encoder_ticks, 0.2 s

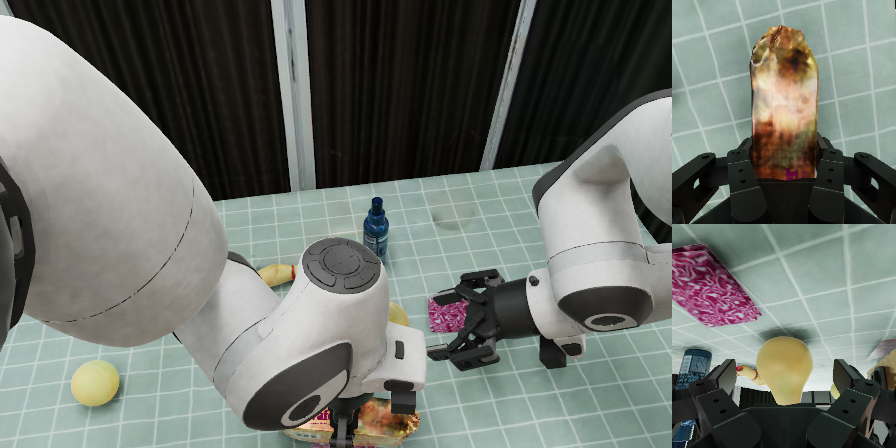R joints -2 22 0 -139 88 130 -21, 468 -122 56, 19 77 -61, -97 24 0, 84. L joints -5 13 -27 -153 19 163 0, 335 8 44, 0 0 -100, -100 8 0, 44. Camera 36 5 755, 67 2 -74, 0 -100 -2
2028,2299,2050,462,3045,3523,1806,84,1991,2192,1741,311,2267,3904,2050,44

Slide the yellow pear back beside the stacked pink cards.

2028,2299,2050,462,3045,3523,1806,84,1970,2207,1764,316,2298,3914,2021,20
